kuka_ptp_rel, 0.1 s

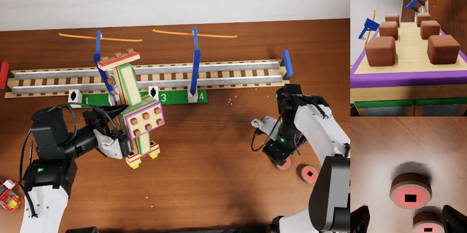R joints -5 96 60 -64 9 -45, 234 -300 59, -20 -13 -97, 64 -77 -3, 68. L joints 4 61 39 -13 52 84, 295 135 233, 55 -76 -34, -62 -10 -78, 64. Camera 29 22 899, 37 -1 -93, -4 -100 0

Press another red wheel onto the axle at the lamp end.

R: PTP_REL {A1 0.06, A2 -0.02, A3 -0.07, A4 -0.02, A5 0.09, A6 -0.01}
R: GRIP(68.9)
L: GRIP(23.1)
